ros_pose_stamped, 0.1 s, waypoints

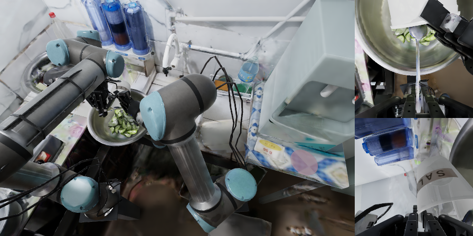R 433 203 225, 70 71 -1, -17 16 -97, 9. L 314 244 247, -51 5 -86, -22 -97 8, 12. Camera -131 -43 930, 51 -4 -86, -6 -100 1
right_pose: {position: {x: 0.4332, y: 0.2030, z: 0.2254}, orientation: {x: -0.621, y: 0.346, z: -0.190, w: 0.677}}
right_gripper: {position: 0.0094}
left_pose: {position: {x: 0.3142, y: 0.2441, z: 0.2466}, orientation: {x: 0.956, y: -0.119, z: -0.268, w: 0.007}}
left_gripper: {position: 0.0123}

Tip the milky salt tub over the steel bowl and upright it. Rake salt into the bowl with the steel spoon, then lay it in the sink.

right_pose: {position: {x: 0.4230, y: 0.2036, z: 0.2247}, orientation: {x: -0.611, y: 0.312, z: -0.221, w: 0.694}}
right_gripper: {position: 0.0000}
left_pose: {position: {x: 0.3267, y: 0.2397, z: 0.2510}, orientation: {x: 0.943, y: -0.122, z: -0.310, w: 0.005}}
left_gripper: {position: 0.0000}
